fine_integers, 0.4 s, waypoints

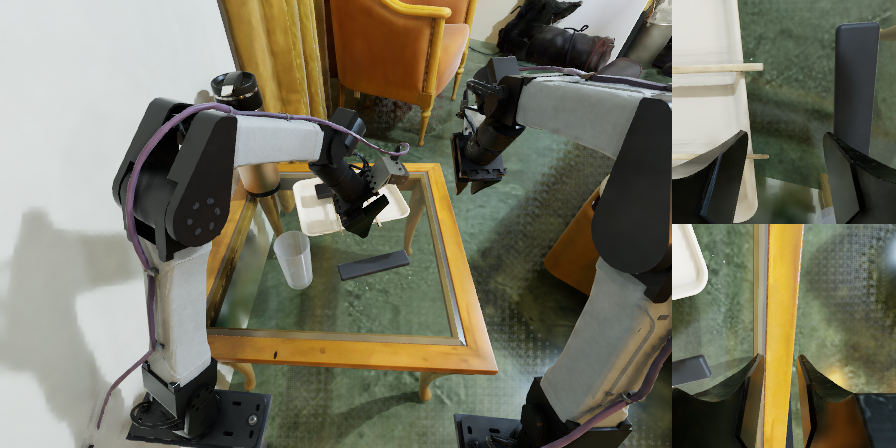R 431 -200 141, 49 4 -87, 9 -100 0, 28. L 384 14 75, 15 -52 -84, -96 -28 0, 61. Camera -88 -2 567, 68 11 -73, 10 -99 -5
43119,-19963,14143,-30167,-1381,-7919,2762,38351,1416,7529,21745,-16364,6434,6094

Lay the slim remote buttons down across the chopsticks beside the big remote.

43142,-19946,14119,-30184,-1369,-7905,2782,31765,-1646,6390,22971,-16107,5739,6210
